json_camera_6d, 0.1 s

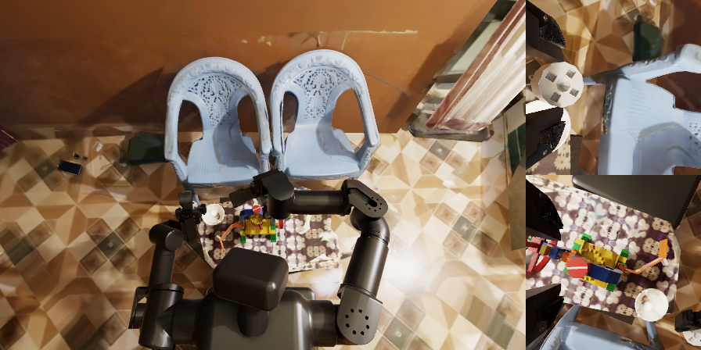R -8 126 1117, -10 44 89, -40 -84 37, 55. L -331 151 1292, -20 -20 96, 97 -16 17, 59. Camera 1405, -1 -43 -90
{"right": {"position": [-0.008, 0.126, 1.117], "rotation": [-0.910, 0.325, -0.258, -0.404, -0.836, 0.371], "gripper": 0.055}, "left": {"position": [-0.331, 0.151, 1.292], "rotation": [-0.116, -0.967, -0.227, 0.972, -0.158, 0.174], "gripper": 0.059}}

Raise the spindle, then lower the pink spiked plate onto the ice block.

{"right": {"position": [-0.025, 0.124, 1.121], "rotation": [-0.905, 0.381, -0.190, -0.426, -0.819, 0.385], "gripper": 0.055}, "left": {"position": [-0.320, 0.159, 1.272], "rotation": [-0.115, -0.962, -0.249, 0.975, -0.158, 0.158], "gripper": 0.017}}
